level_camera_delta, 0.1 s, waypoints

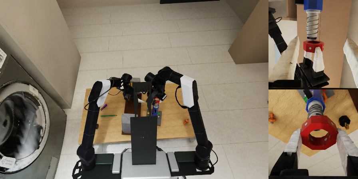R 126 876 508, -2 100 0, -76 -1 65, 50. L 36 912 545, 84 50 -20, 21 4 98, 69. Camera 1439, -2 83 56, 100 3 0

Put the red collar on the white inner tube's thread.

R501500496501499501459 L500501500500500500501
